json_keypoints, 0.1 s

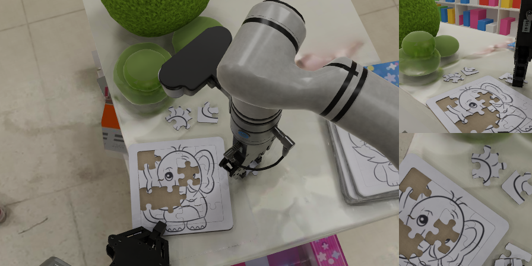R 398 -77 13, 1 -3 -100, 44 -90 3, 25. L 344 66 13, 61 -65 -45, -73 -69 0, 0. Camera 125 79 839, 37 -12 -92, -30 -95 0
{"right": {"points": [397.2, -73.4, 132.5, 388.3, -56.4, 11.8, 408.1, -97.1, 13.2]}, "left": {"points": [269.8, 143.9, 67.0, 336.3, 59.0, 13.4, 350.8, 72.7, 13.4]}}

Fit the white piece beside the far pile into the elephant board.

{"right": {"points": [397.0, -73.3, 137.0, 389.5, -59.4, 16.5, 406.4, -94.0, 17.6]}, "left": {"points": [270.0, 143.8, 67.2, 336.4, 58.9, 13.4, 350.9, 72.6, 13.5]}}
